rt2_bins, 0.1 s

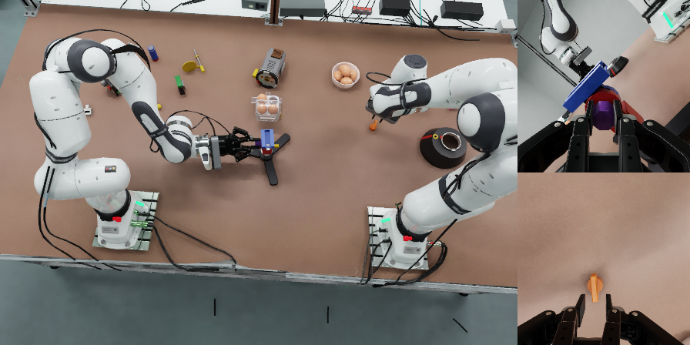R 428 -444 81, 1 0 -100, 49 87 0, 30. L 254 36 137, 11 -99 4, -68 -10 -73, 26. Camera -302 10 1276, 36 1 -93, 6 -100 1

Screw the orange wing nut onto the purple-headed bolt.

0 128 128 128 128 128 128 168 128 128 128 128 128 128 254
